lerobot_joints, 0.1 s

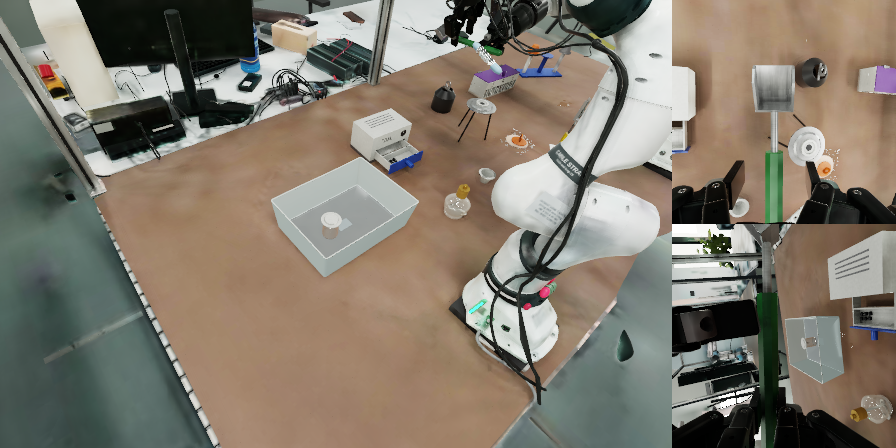R joints 35 24 13 -98 93 142 -19, 482 124 369, 4 94 -33, -12 -33 -94, 17. L joints -61 16 34 -93 -29 115 -17, 558 122 370, 4 -35 -93, -1 -94 35, 58. Camera -57 1133 788, 48 -45 -76, -62 -78 7
{"right_j1.pos": 34.5, "right_j2.pos": 23.7, "right_j3.pos": 12.5, "right_j4.pos": -97.9, "right_j5.pos": 93.0, "right_j6.pos": 142.3, "right_j7.pos": -18.6, "right_grip.pos": 19, "left_j1.pos": -61.3, "left_j2.pos": 16.2, "left_j3.pos": 34.0, "left_j4.pos": -93.0, "left_j5.pos": -28.8, "left_j6.pos": 115.2, "left_j7.pos": -17.2, "left_grip.pos": 66}

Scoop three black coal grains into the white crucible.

{"right_j1.pos": 34.5, "right_j2.pos": 23.7, "right_j3.pos": 12.5, "right_j4.pos": -97.9, "right_j5.pos": 93.0, "right_j6.pos": 142.3, "right_j7.pos": -18.6, "right_grip.pos": 0, "left_j1.pos": -61.0, "left_j2.pos": 18.4, "left_j3.pos": 34.0, "left_j4.pos": -90.5, "left_j5.pos": -28.5, "left_j6.pos": 113.2, "left_j7.pos": -18.9, "left_grip.pos": 66}
